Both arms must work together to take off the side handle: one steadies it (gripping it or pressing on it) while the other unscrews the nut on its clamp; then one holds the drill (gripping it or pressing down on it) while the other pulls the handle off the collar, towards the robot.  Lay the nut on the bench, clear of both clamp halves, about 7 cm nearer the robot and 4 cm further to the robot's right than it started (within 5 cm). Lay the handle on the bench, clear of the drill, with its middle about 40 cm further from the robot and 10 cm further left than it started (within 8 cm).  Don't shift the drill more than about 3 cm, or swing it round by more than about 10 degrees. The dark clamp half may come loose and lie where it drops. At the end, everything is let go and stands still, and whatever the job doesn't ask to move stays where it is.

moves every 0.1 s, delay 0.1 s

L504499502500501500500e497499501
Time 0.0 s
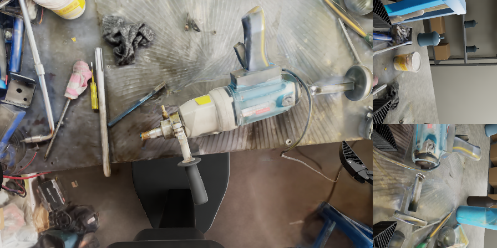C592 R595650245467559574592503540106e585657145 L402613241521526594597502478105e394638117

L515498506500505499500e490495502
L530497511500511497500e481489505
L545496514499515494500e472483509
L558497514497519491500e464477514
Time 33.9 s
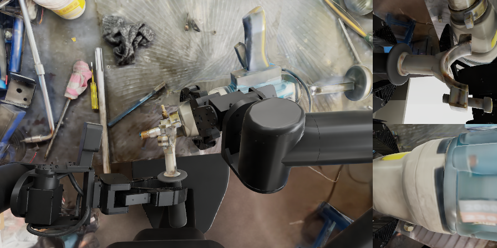C592 R500670248470595491529501404094e591594235 L494639214587549491548413493055e359602195

L483494531510505505490
L484494534510506506490
L484494535510506506490
L486492535510506506490
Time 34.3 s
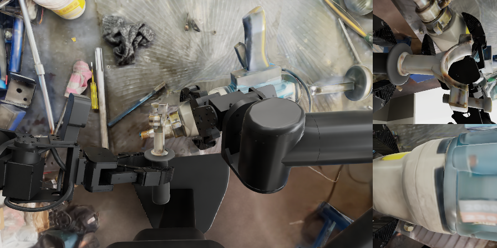C592 R500670248470595491529501404094e591594235 L487637225582556490553419476055e360599200

L487492537510506507490
L489492534509505507490
L491491534509505507490
L491490537510507508490
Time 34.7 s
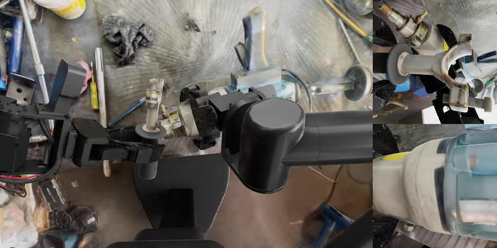C592 R500670248470595491529501404094e591594235 L482635238575566491558429460055e365594209

L494491531509505506490
L496491532510505507490
L496491534512507510490
L499491525508504506490
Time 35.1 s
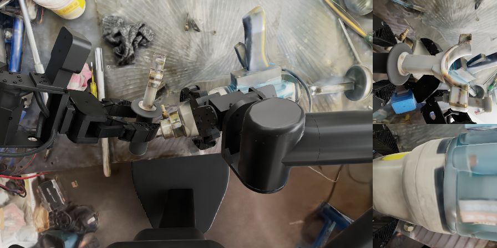C592 R500670248470595491529501404094e591594235 L480633252564576494560445442055e373588219

L501492523509504505490
L500495529512507509490
L504493532514508510490e526479520
L506495530514508509490e525482517
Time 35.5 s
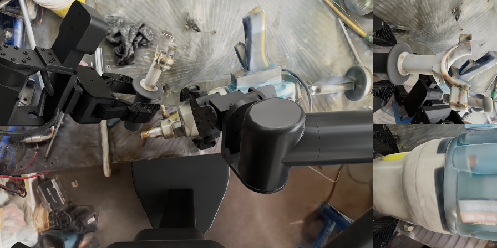C592 R500670248470595491529501404094e591594235 L480632260556583500560460431055e380583225

L506499528514508510490
L508501527515508509490
L510503526515508508490
L511506525514509508490
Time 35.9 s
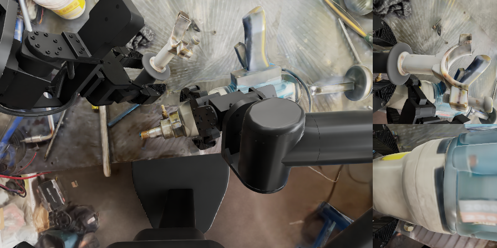C592 R500670248470595491529501404094e591594235 L482633273544589515553488416055e391578232

L511509525513510508490e520496512
L510510525512511508490e518496510
L504510529512513509490
L501510532510514508490
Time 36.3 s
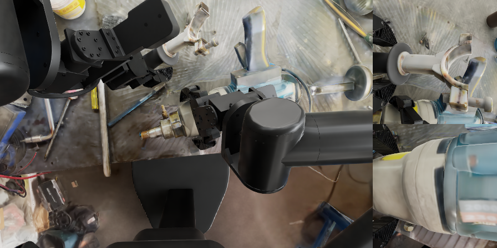C592 R500670248470595491529501404094e591594235 L485637283536590524540508409055e398578236

L502505519505508504490e505495501
L500506518505507503490e502487496
L493507531508510506490
L492508528507508506490
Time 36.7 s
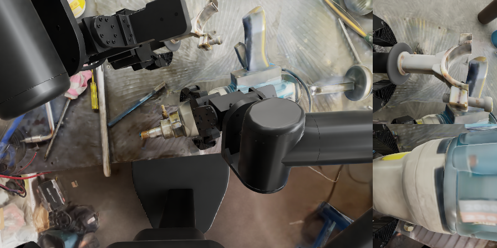C592 R500670248470595491529501404094e591594235 L485641295533590529522522405055e401577237

L494509525506509505490
L493510530507511505490
L490511529507508505490
L490512529507508505490
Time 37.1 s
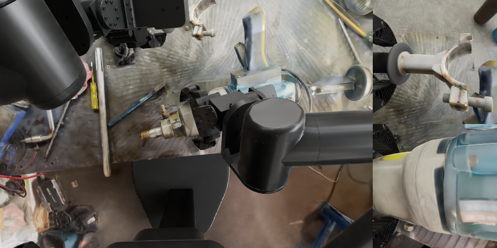C592 R500670248470595491529501404094e591594235 L483645304531589532508531405055e401577237

L490513532507510506490
L490513529506509505490
L489514529507509505490
L489516531508511506490
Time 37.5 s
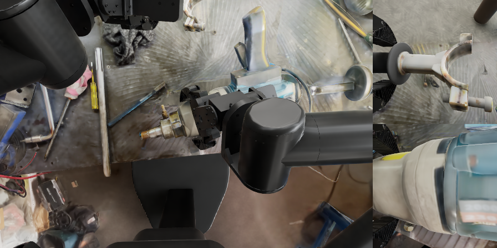C592 R500670248470595491529501404094e591594235 L480650316530588537492540409055e401578238

L490515524506508505490e503502502
L490516523507509505490
L489516528510512507490
L490513520507507505490
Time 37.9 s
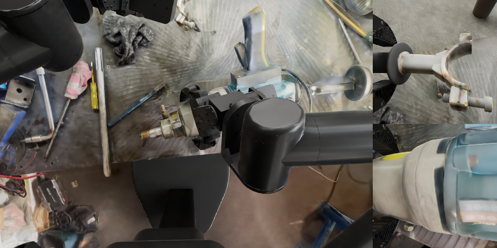C592 R500670248470595491529501404094e591594235 L477656326529586542474549417055e402581239

L492516516506508504490
L494517521510513506490
L492514515506507504490
L494514510505507504490
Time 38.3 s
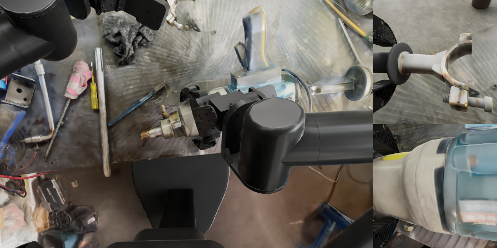C592 R500670248470595491529501404094e591594235 L474663333529583547459555427055e402584240

L497513513508511505490
L495514510506508504490
L497512506503504501490
L500509505
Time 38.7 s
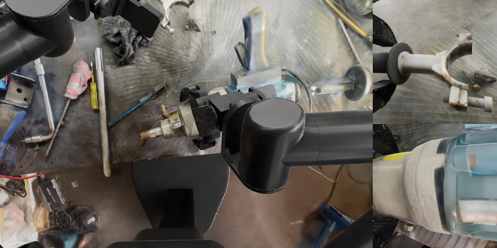C592 R500670248470595491529501404094e591594235 L473668336531581550448558438055e403588241

L499510504501501499490
L499507504
L499506503
L499504503
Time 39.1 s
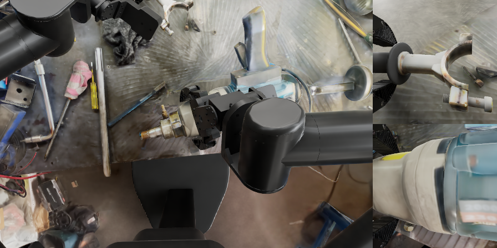C592 R500670248470595491529501404094e591594235 L473672337532581550447559438055e403590242

L500504502
L500504503
L500504503
L499503503
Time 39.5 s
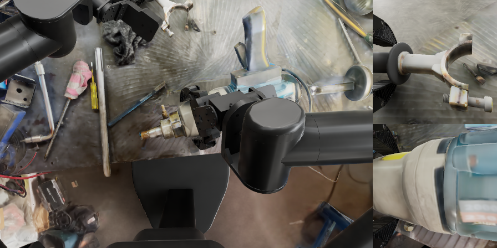C592 R500670248470595491529501404094e591594235 L473674337532581550447559438055e403591242

L499501503
L499499503
L500498503
L500498503
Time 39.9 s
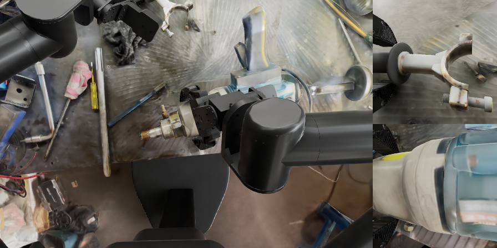C592 R500670248470595491529501404094e591594235 L473675337532581550448559438055e403591242

L500499502
hold
hold
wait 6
R500501499500500500514 L500499500500500500517
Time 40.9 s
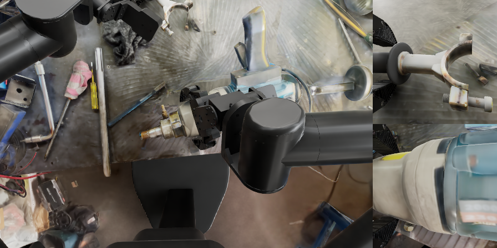C592 R500670248470595491529501404094e591594235 L473675337532580550448559439055e403591242

R500501499500500500511 L500498500500500500517
R502495500500500499509 L498493497500500500514
R504488501500500500505 L496490493500500500506
R503484504 L495489491
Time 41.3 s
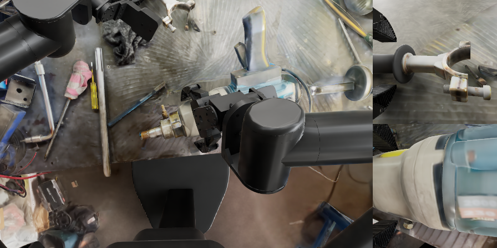C592 R500670247471595490529499404104e591594235 L473673337533580551448560439069e403590242

R502489504 L497494493
R502489504 L497494494
R503486503 L495492493
R503483504 L494489493
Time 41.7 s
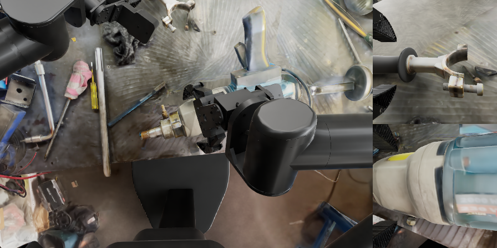C592 R502666248471595490529499404105e593592233 L472669335533580551448560440070e400588240

R502488503 L496494495
R502489503 L498493496
R503486503 L498491496
R503483504 L498486497
